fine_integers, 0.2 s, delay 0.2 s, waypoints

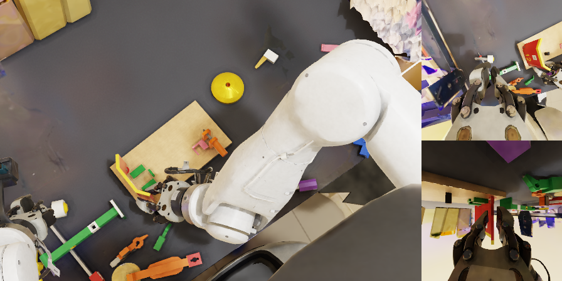R 398 75 49, 54 46 -70, -64 76 0, 17. L 468 247 177, 47 -16 -87, -34 -94 -1, 0. Camera 208 46 1001, 22 -15 -96, -56 -83 0
39779,7533,4903,-8170,22329,3389,1688,46807,24689,17666,29122,-5127,7817,0

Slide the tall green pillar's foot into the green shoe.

37873,5999,7205,-8187,22444,3456,1720,46814,24641,17700,29121,-5130,7820,0
